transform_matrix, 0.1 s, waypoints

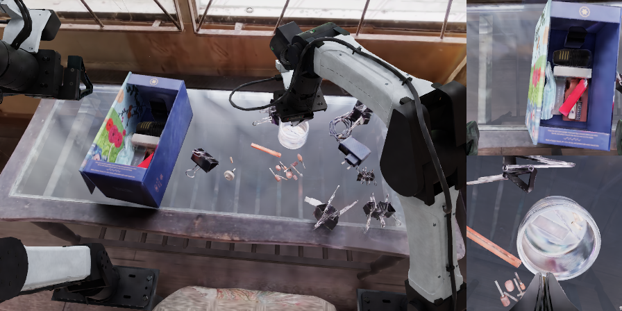R 385 -66 92, 7 5 -100, 30 -95 -3, 4. L 270 353 318, 48 -1 -88, -1 -100 0, 98. Camera -77 1 728, 49 9 -87, 10 -99 -5
right matrix: 0.951 0.301 0.069 0.385 0.298 -0.953 0.054 -0.066 0.082 -0.031 -0.996 0.092; gripper: 0.004
left matrix: 0.880 -0.006 0.475 0.270 -0.004 -1.000 -0.006 0.353 0.475 0.003 -0.880 0.318; gripper: 0.098

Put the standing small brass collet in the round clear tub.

right matrix: 0.954 0.294 0.065 0.395 0.291 -0.955 0.048 -0.070 0.076 -0.027 -0.997 0.089; gripper: 0.000
